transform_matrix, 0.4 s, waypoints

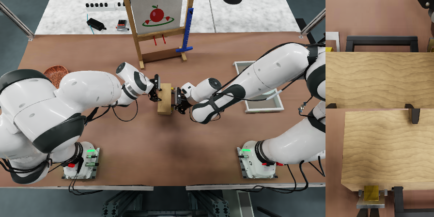R 280 -64 55, 2 44 -90, 100 -3 0, 5. L 372 46 67, 0 -53 -85, -100 2 -1, 71. Camera -58 18 928, 36 1 -93, 0 -100 -1
right matrix: 0.029 0.999 0.017 0.280 0.900 -0.033 0.435 -0.064 0.436 0.003 -0.900 0.055; gripper: 0.005
left matrix: -0.024 -1.000 -0.003 0.372 -0.849 0.022 -0.528 0.046 0.528 -0.010 -0.849 0.067; gripper: 0.071

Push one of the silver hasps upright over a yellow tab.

right matrix: 0.032 0.999 0.014 0.282 0.900 -0.035 0.435 -0.066 0.435 -0.001 -0.900 0.051; gripper: 0.006
left matrix: -0.028 -0.999 -0.017 0.369 -0.846 0.033 -0.531 0.038 0.532 0.000 -0.847 0.060; gripper: 0.070
